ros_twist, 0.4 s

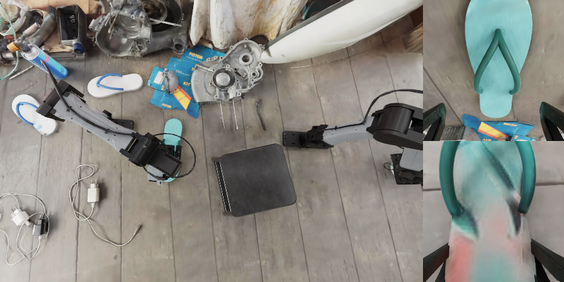R -96 -830 42, 15 -65 -75, -99 -16 -6, 75. L -116 152 121, 13 -3 -99, 1 100 -3, 97. Camera -204 -29 890, 19 1 -98, 7 -100 0

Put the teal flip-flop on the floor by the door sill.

right_twist: {linear: {x: -0.002, y: -0.002, z: -0.011}, angular: {x: 0.00, y: 0.00, z: 0.00}}
right_gripper: {position: 0.035}
left_twist: {linear: {x: 0.000, y: 0.003, z: -0.008}, angular: {x: 0.00, y: -0.01, z: -0.01}}
left_gripper: {position: 0.098}
